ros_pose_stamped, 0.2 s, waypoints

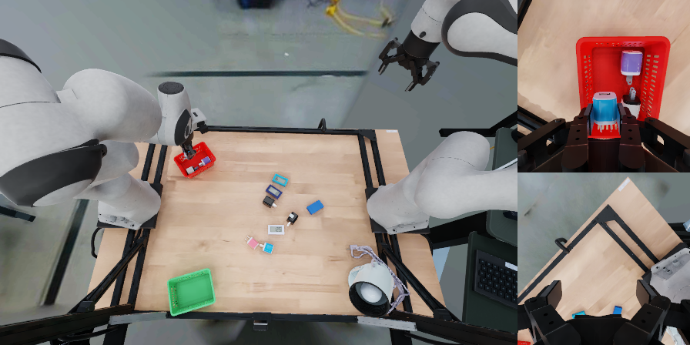R 296 -375 397, 0 0 -100, -70 -71 0, 85. L 204 306 86, -9 10 -99, -79 -61 1, 27. Camera -258 30 930, 41 -1 -91, 2 -100 2
right_pose: {position: {x: 0.2961, y: -0.3751, z: 0.3973}, orientation: {x: 0.925, y: -0.381, z: 0.002, w: 0.000}}
right_gripper: {position: 0.0850}
left_pose: {position: {x: 0.2041, y: 0.3064, z: 0.0858}, orientation: {x: -0.895, y: 0.442, z: 0.063, w: 0.024}}
left_gripper: {position: 0.0265}

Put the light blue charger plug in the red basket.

right_pose: {position: {x: 0.2961, y: -0.3753, z: 0.3975}, orientation: {x: 0.925, y: -0.381, z: 0.002, w: 0.001}}
left_pose: {position: {x: 0.1922, y: 0.3106, z: 0.0753}, orientation: {x: -0.892, y: 0.444, z: 0.082, w: 0.015}}
left_gripper: {position: 0.0000}
